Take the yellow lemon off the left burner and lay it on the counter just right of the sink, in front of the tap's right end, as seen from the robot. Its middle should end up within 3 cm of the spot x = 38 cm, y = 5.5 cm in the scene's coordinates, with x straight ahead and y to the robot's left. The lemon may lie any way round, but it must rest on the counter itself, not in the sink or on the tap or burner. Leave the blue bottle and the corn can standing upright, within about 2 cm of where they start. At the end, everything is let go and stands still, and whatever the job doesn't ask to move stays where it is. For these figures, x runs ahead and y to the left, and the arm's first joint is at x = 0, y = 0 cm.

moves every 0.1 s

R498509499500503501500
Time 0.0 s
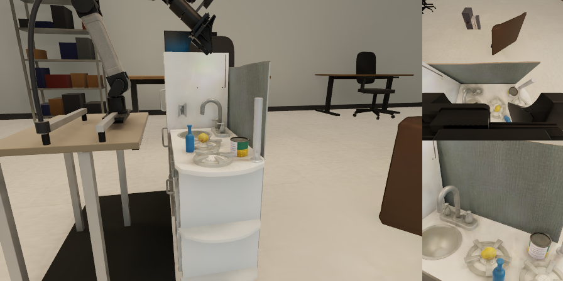C516 R497483488574566514519500402074

R496519497500506502500
R492533495501510503500
R488546492500514505500
R488549492500516505500
R490547492500517503493
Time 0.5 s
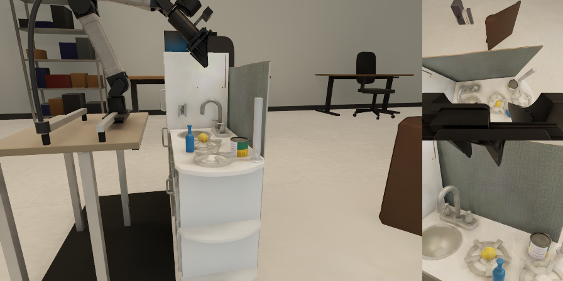C516 R493496486571570507508501400072

R493544491501518501493
R494543491501518501500
R497530493501514500500
R498530494501514500495
R498535494500515500500
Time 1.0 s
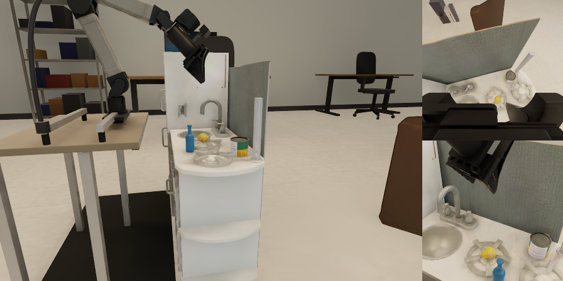C516 R491510484570572495491502400063

R494547493500517502500
R493541494500514504500
R494540493500514503500
R497538494500515501500
R496546495500516502500
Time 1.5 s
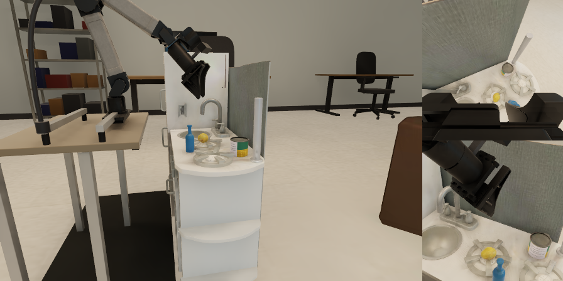C516 R489525482565574485476501403062

R494538495499513503500
R495535495500513502495
R498530495500513500495
R498532496500513500500
R494532496499511501500
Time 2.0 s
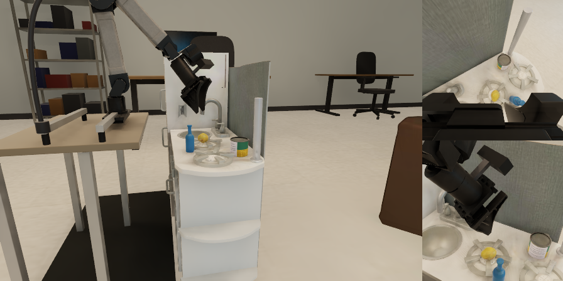C516 R488537481559577477463500407057

R494526496499510501500
R496518496499508500500
R497516496499507500500
R495515496499506501500
R493517496499505502500
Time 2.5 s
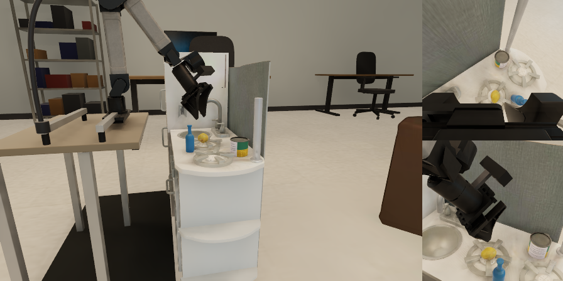C516 R489542481558577473456501410057

R492518496499505502500
R492518496498505502500
R492517496498505503500
R492514497498504502500
R492510497498503502500
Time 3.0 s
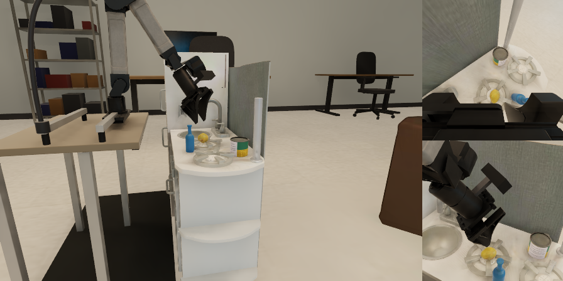C516 R488546481556578471453500412057

R493507497
R492507496
R492507496
R492508496
R492507496
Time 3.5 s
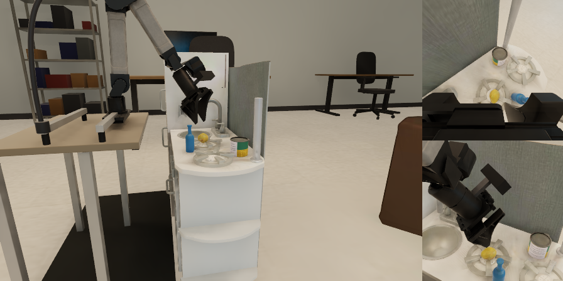C516 R488547481555577469452500412057

R494506497
R497502498
hold
hold
hold
R505504498502502503500
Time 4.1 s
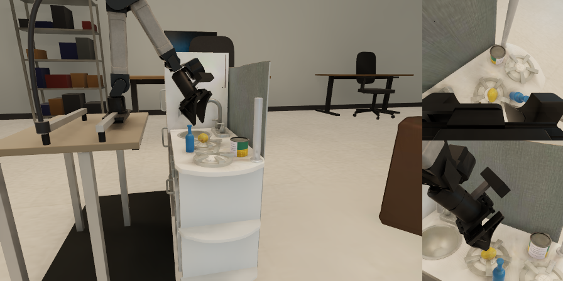C516 R487548480554578468451498413057

R510508495504505505500
R514518494506509508500
R517523495509511510500
R513525499509509508495
R506525503508505506495
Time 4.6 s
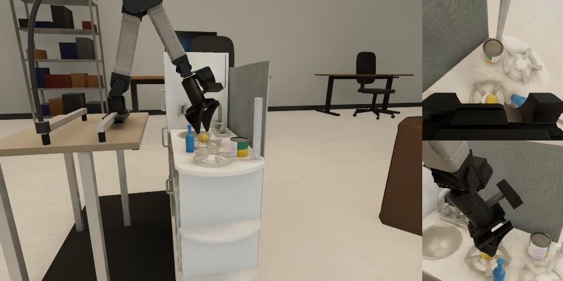C516 R490557477542584466442495419052

R502520505506502503494
R504517506505501500500
R508511505505500498500
R509507504504500497500
R507504504504500498496
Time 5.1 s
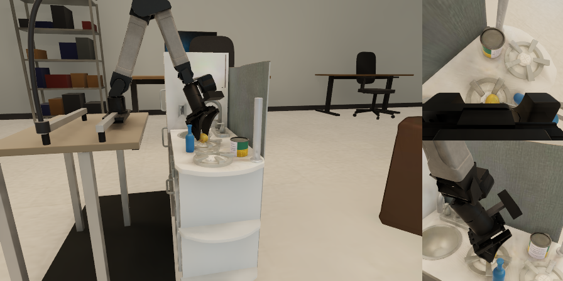C516 R490563478539586467441496419047

R505503503504500499500
R503502502503500499489
R503502502503500499489
R503501502503500500495
R502502502503500500489
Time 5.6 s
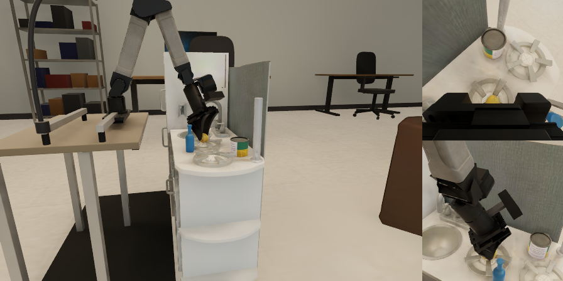C516 R491563478540586468441497419033

R501501501502500500495
R501501501502500500489
R501501501501500500489
R501501501501500500495
R500501501501500500489
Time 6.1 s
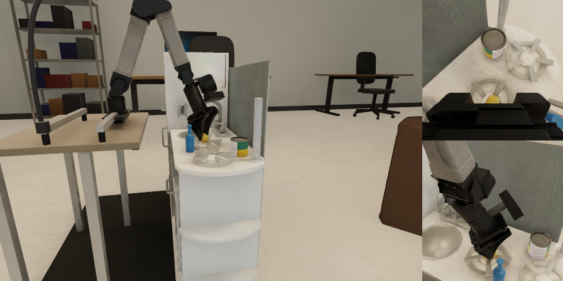C516 R491563478540586468441498419029

R500501501501500500495
R500501501501500500495
R500494501500500500495
R500488501500500500505
R502479504500492500500
R504470509500485500500
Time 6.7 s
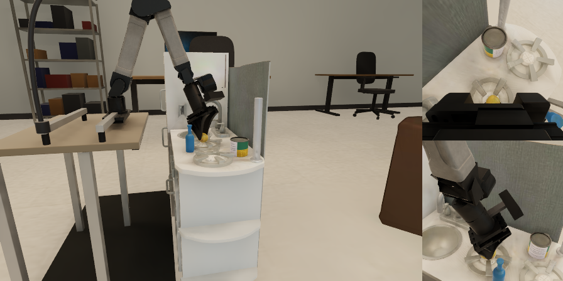C516 R490562479540587471443499418029

R508468511499482499500
R509470512499482499500
R507480508498487500500
R502486504498491501500
R500489502497494500500
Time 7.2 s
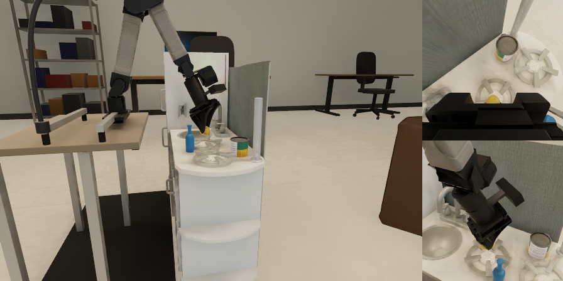C516 R492556481544587478454500411029

R501489501498496499500
R502489501498497499500
R503489501498497498500
R503490501498498498500
R503493501
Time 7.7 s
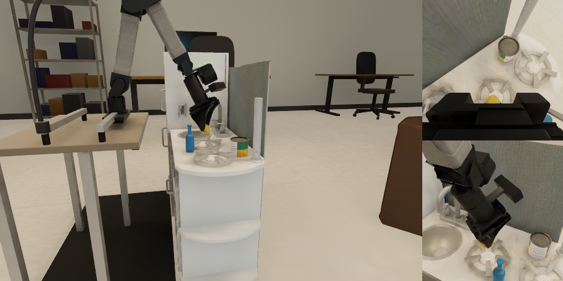C516 R492554482545587479457500410029

R502496499
R501498498
R501499497
R501499498
R501499499
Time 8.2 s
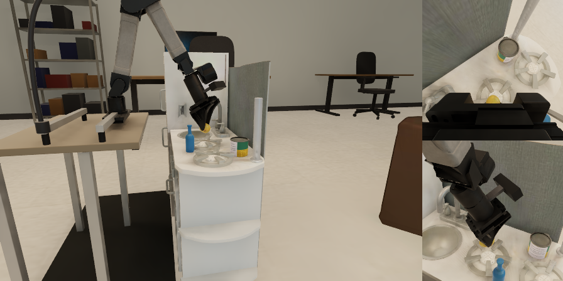C516 R493554482545587478457499409029

hold
hold
hold
hold
R504499508500495500500
R507499515500491500500
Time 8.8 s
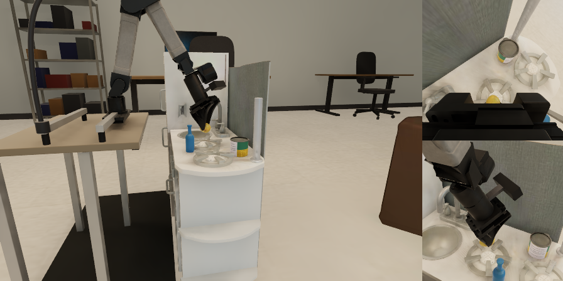C516 R493553482546586478459499409029

R513499526500484500500
R515501534501478501500
R515507539501475503500
R512513540501473504500
R510522536500472504500
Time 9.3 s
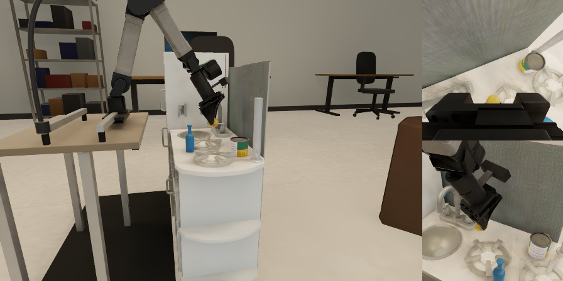C516 R501551495552585490484499401029

R508529533501472503500
R505535523501477503500
R503537516501482502500
R503532510502488501500
R503528508502492500500
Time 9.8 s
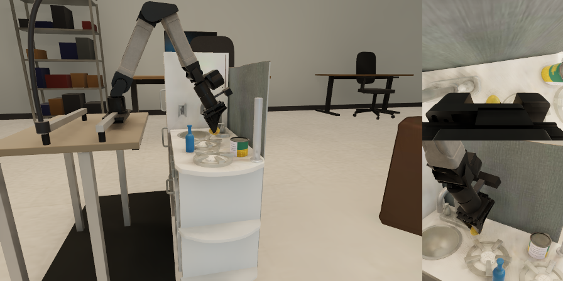C516 R502561501550587501505498400029

R502521506502495499500
R501518505502497500500
R499515504502497501500
R497514503502498501500
R496513503502498502522
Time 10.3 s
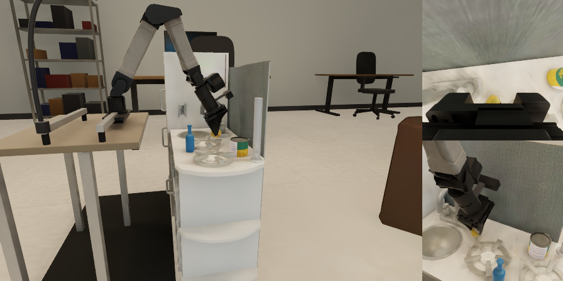C516 R504564502552586502507498400032

R495512502501498502522
R494512502501498502515
R494512501501498503500
R493511501501498503500
R494507500
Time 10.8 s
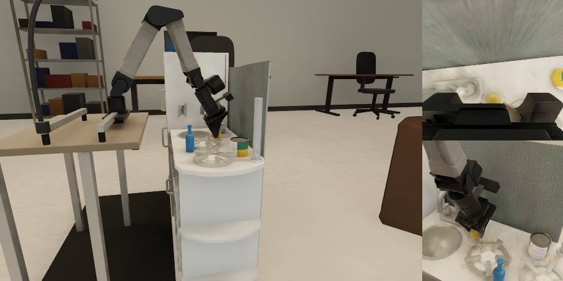C516 R503566503550586504509499400051

R496503500
R497495499
R497488498
R494470497
R491453496
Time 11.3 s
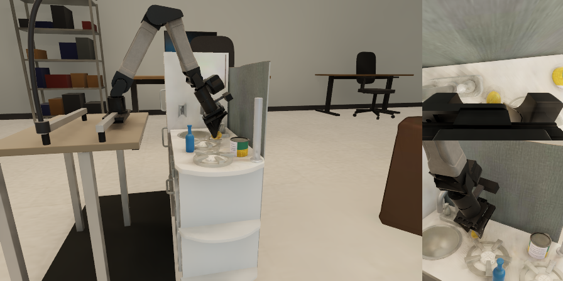C516 R502564503549587505509500400051

R485440494
R479440492
R473458490
R470476490498501505500
R475492492497501506500
